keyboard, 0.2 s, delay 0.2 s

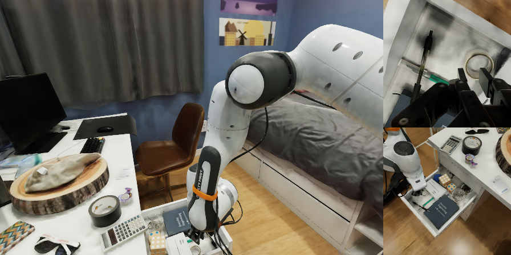R 13 704 533, 0 100 0, -64 0 -77, 24. Camera 526, -1 37 93, 100 3 0

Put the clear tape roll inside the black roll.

> f11
